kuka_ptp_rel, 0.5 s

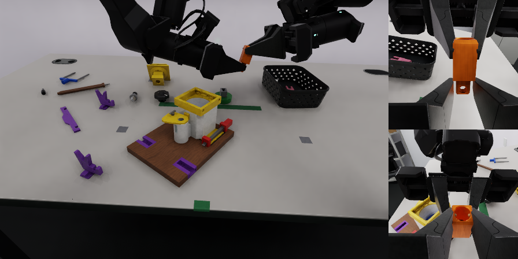R joints 6 121 74 -33 -74 -67, 361 -108 169, -8 96 -27, 98 3 -18, 20. L joints -36 128 72 36 54 7, 353 -89 135, -1 -97 -23, -98 -4 22, 23. Camera -110 -2 301, 80 2 -60, 4 -100 2

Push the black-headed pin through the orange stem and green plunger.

R: PTP_REL {A1 0.67, A2 5.59, A3 8.93, A4 -4.26, A5 5.13, A6 -4.11}
R: GRIP(7.7)
L: PTP_REL {A1 5.12, A2 -6.90, A3 -11.55, A4 3.09, A5 -1.16, A6 -1.08}
L: GRIP(22.7)
